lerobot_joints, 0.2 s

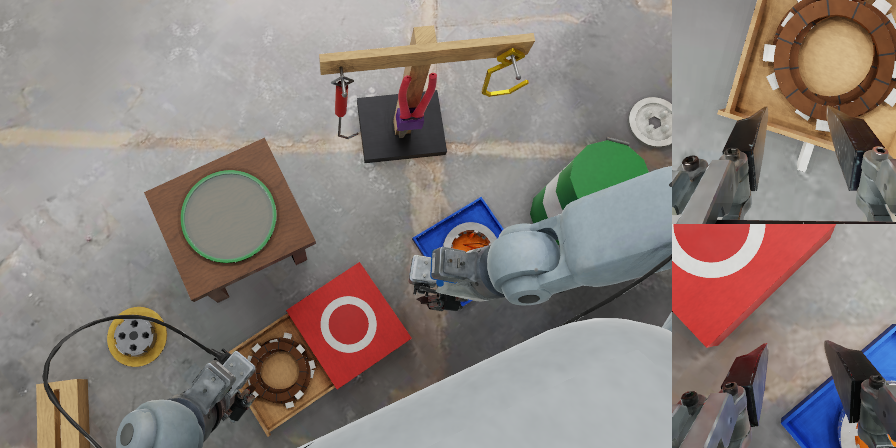R joints -20 30 -82 109 52 -24 15, 213 -171 94, 17 28 -94, 86 -51 0, 39. L joints 94 -67 -22 -106 38 29 52, 198 168 73, 16 -30 -94, -88 -47 0, 39. Camera 123 30 1200, 22 -10 -97, -40 -92 0
{"right_j1.pos": -20.4, "right_j2.pos": 30.0, "right_j3.pos": -81.5, "right_j4.pos": 108.8, "right_j5.pos": 51.6, "right_j6.pos": -24.4, "right_j7.pos": 15.4, "right_grip.pos": 38, "left_j1.pos": 94.5, "left_j2.pos": -67.2, "left_j3.pos": -21.7, "left_j4.pos": -106.2, "left_j5.pos": 37.7, "left_j6.pos": 29.2, "left_j7.pos": 52.4, "left_grip.pos": 38}

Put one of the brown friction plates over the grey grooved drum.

{"right_j1.pos": -19.4, "right_j2.pos": 25.5, "right_j3.pos": -82.4, "right_j4.pos": 109.2, "right_j5.pos": 49.5, "right_j6.pos": -21.4, "right_j7.pos": 11.8, "right_grip.pos": 40, "left_j1.pos": 95.1, "left_j2.pos": -72.3, "left_j3.pos": -22.9, "left_j4.pos": -107.9, "left_j5.pos": 39.7, "left_j6.pos": 33.8, "left_j7.pos": 51.4, "left_grip.pos": 39}
